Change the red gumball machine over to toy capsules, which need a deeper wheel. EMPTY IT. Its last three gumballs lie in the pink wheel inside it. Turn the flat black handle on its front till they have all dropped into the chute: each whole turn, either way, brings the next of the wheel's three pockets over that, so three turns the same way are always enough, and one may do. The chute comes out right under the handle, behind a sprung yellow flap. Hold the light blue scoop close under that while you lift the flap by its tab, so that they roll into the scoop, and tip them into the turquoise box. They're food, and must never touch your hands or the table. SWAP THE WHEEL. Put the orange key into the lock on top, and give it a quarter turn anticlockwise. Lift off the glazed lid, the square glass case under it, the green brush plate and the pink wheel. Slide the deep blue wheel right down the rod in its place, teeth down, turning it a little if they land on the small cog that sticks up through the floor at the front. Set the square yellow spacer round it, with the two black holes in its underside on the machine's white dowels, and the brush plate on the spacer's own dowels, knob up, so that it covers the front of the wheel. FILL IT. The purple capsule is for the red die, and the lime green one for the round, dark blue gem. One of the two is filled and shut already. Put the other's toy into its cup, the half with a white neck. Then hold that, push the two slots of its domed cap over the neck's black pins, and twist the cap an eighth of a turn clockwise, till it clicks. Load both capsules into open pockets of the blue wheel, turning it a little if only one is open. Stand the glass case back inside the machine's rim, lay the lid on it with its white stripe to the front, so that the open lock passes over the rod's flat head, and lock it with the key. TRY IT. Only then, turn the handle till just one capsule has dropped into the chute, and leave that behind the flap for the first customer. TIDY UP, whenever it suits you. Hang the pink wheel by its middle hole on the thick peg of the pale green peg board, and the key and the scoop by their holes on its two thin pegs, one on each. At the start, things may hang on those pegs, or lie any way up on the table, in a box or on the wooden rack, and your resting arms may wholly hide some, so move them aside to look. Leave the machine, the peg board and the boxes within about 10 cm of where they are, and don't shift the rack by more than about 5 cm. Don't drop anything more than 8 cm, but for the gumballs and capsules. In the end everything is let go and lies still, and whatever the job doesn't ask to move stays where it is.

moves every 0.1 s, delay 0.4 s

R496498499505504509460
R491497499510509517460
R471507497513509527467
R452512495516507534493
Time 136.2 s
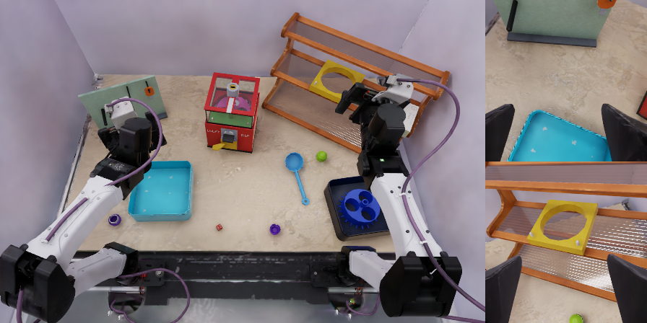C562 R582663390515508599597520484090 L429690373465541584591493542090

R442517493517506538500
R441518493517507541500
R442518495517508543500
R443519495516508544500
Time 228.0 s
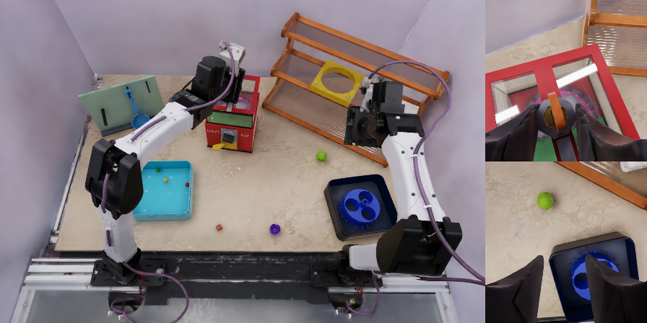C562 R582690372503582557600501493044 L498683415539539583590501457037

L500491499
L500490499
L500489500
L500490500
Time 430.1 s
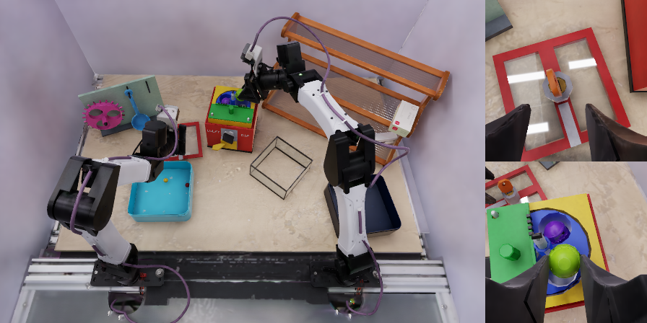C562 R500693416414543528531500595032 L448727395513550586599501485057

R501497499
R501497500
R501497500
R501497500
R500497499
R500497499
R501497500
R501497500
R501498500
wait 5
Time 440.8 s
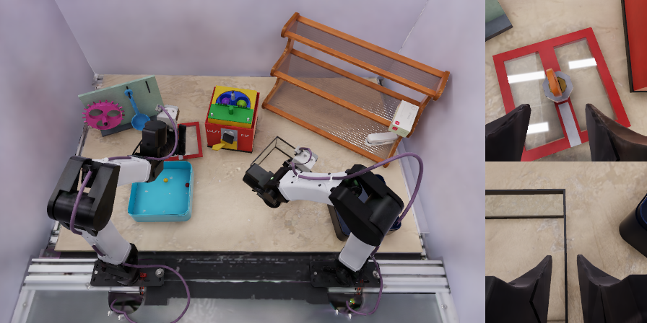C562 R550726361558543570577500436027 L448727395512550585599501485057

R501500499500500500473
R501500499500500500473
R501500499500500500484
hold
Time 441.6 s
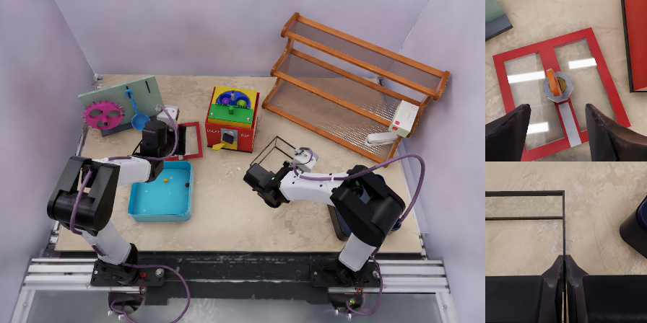C562 R550726361558542570577500437002 L448727395512550585599501485057

R502472499495497495498
R496459506495493496498
R501441518497490499498
R509428527499489502498
R508420536500487504498
R498418544501485504498
R478421552501481504498
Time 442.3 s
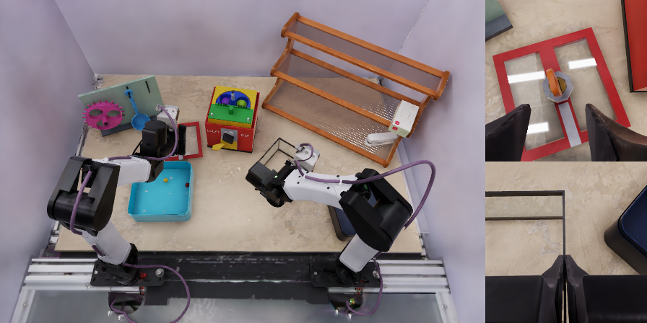C562 R553721360558543569579491440002 L448727395512550585599501485057

R467425556501479504498
R459428558502479505498
R454431560503480506498
R451442557503481505498
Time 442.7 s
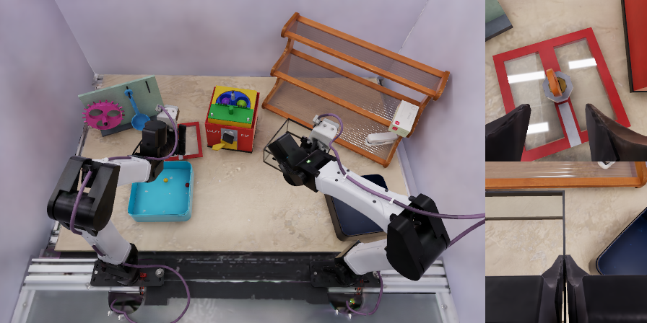C562 R559699368553544572583491445002 L448727395512550585599501485057

R451450550502482505498
R451458544501483504498
R450461542500483504498
R447464541501484505498
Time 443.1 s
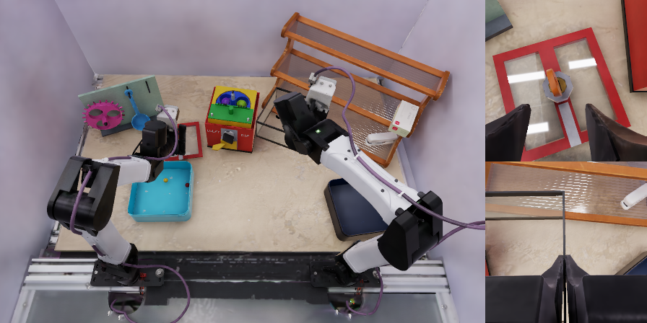C562 R551678383541545580590492458002 L448727395512550585599501485057

R443467539502484506498
R438473537504486507498
R433477536505488508498
R431485531508489510498
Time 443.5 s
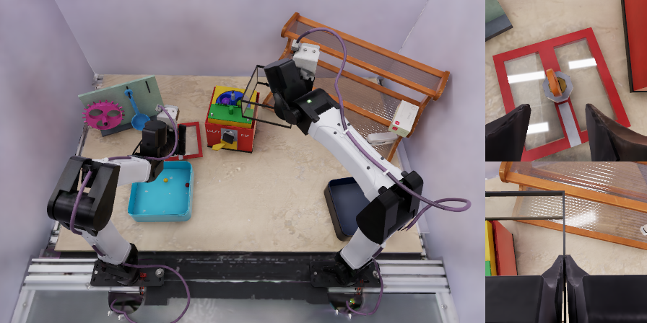C562 R539666398530546584595491471002 L448727395512550585599501485057

R433492526511489512498
R451503517511491513498
R464503516514494515498
R475511510514495515498
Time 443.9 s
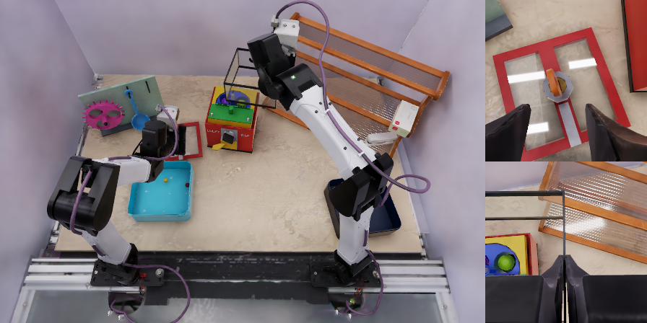C562 R527661408523545586597493477002 L448727395512550585599501485057

R485506503515496516498
R489491499517496517498
R488481499518495517498
R487485501513495514498
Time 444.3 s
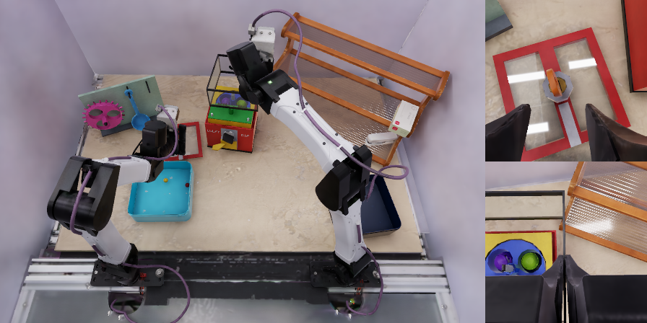C562 R516677411520547586598491483002 L448727395512550585599501485057

R486487503510496511498
R485484504508496509498
R484483504507496509498
R485482503507496508498
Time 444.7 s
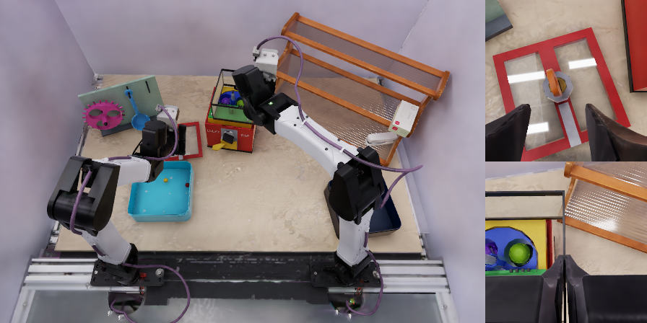C562 R519683407517542589598497482002 L448727395512550585599501485057

R485482503506495508498
R485482503506495508498
R485482503506496508498
R486482503506496507498
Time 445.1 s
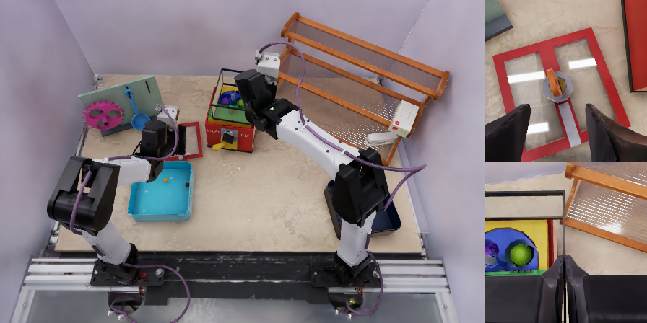C562 R519684407517541590598499482002 L448727395512550585599501485057

R488482503506497507498
R491483504505498506498
R493485503505498505498
R496489502503499503498
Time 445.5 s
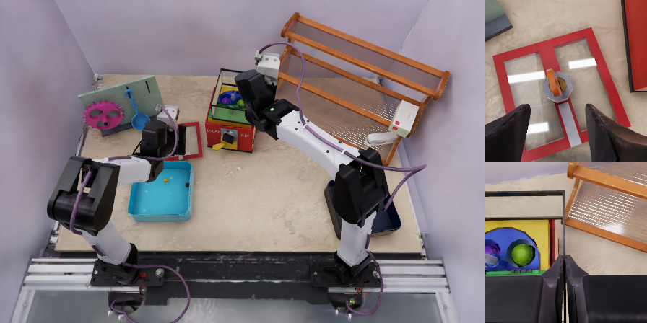C562 R518684408515541590599500483002 L448727395512550586599501485057

R499493502
R500498501
hold
hold
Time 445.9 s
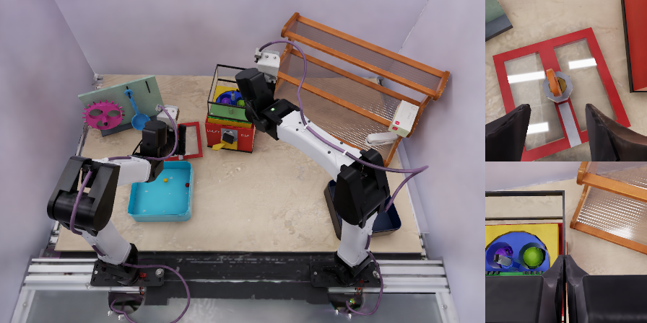C562 R516680408511538592599505486002 L448727395512550586599501485057

R500506500
R500512499
R500517499
R500524498
R500522497
R500517498
